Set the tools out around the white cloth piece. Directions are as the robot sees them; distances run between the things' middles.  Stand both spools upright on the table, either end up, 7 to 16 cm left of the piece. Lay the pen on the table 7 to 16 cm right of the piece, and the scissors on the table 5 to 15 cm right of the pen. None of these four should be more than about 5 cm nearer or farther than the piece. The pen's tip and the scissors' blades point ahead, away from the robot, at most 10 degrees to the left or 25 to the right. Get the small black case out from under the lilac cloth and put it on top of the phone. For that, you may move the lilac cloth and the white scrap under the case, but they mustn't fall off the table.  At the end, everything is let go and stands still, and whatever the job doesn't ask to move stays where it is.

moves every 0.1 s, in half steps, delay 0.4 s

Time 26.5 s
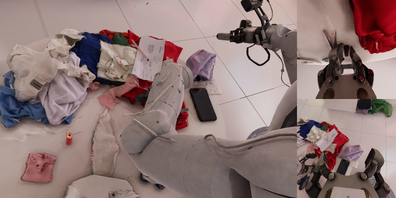C555 R606640419452561563580502559121e672633315 L567713348513596476588500548017e532617295

L499450504e461482504
L499450504e461480507
L497470505
L500488503
hold
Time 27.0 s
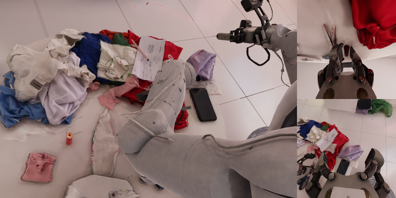C555 R606640419452561563580502559121e672633315 L568707347514596476587500549017e529616295

hold
hold
L489488492507502500490
L479478485515504503490
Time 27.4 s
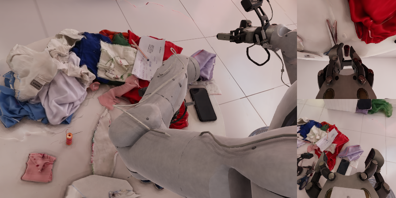C555 R606640419452561563580502559121e672633315 L567703348513596476588500548017e525615294

L460466474527508507490
L452456467534512507490
L446458462534510507490
L445462464534510507490
L464478475522506503490
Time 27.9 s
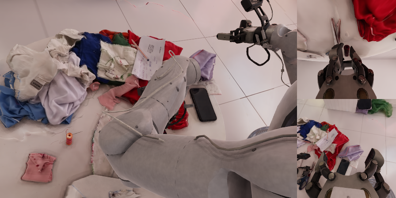C555 R606640419452561563580502559121e672633315 L564700347511598484589498546017e520614289

L461486475522506503490
L447484475530508506490
L456490472519504504490e492492414
L457496475519506504490e499490414
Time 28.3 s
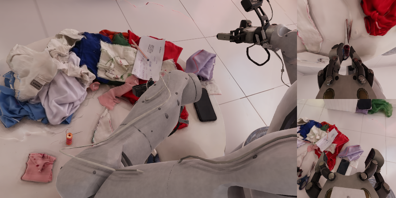C555 R606640419452561563580502559121e672633315 L553692340505600508592492538017e506612268

L446498477528506505490
L449502472521504505490
L452504471519504504490
L441500476528508505490
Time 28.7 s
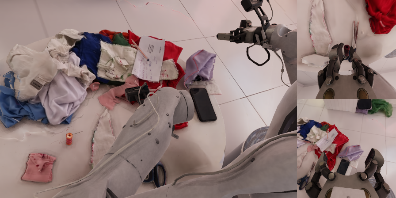C555 R606640419452561563580502559121e672633315 L544689337504597526595488530017e503608253

L446504472518504505490
L449506469518504505490
L441500476528508505490
L444508468518504505490
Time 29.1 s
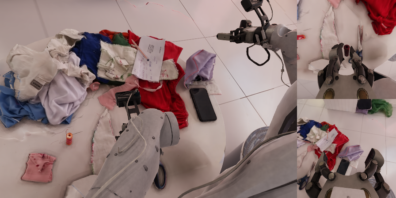C555 R606640419452561563580502559121e672633315 L533688333502590545596487523017e500601239

L443508470519504508490
L440502475527508507490
L443508470520504507490
L443508470520504507490
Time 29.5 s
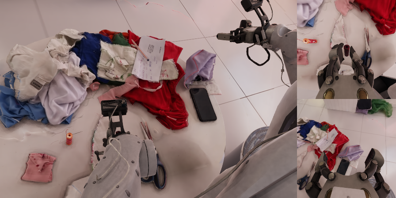C555 R606640419452561563580502559121e672633315 L524688329501582557598486517017e498593231

L440502475527508507490
L443508473519504508490
L445508474520504507490
L441504476528508505490
